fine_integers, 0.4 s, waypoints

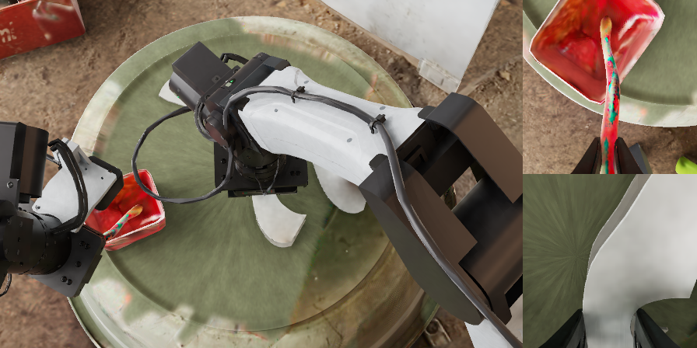R 288 -3 218, 2 -1 -100, -3 -100 1, 31. L 205 202 284, 18 -13 -98, -53 -85 1, 10. Camera 1 -9 1043, 34 1 -94, -7 -100 -4
28771,-349,21804,31318,-392,313,3127,20456,20217,28438,29326,-8394,3189,953

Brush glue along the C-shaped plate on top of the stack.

28769,-347,21805,31315,-388,318,0,20547,20306,28306,29401,-8328,3252,684
